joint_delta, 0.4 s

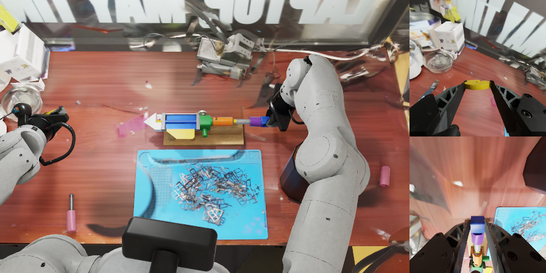R joints -2 -77 -52 -31 -121 10 -66, 553 -160 82, -5 27 -96, -98 -18 0, 26. L joints -27 21 45 -123 -110 11 36, 415 434 200, 76 14 -64, 41 -86 30, 52. Camera 0 -62 1121, 41 7 -91, 17 -98 0

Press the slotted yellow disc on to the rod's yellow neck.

R500500500500500500500474 L557262432542544571424460
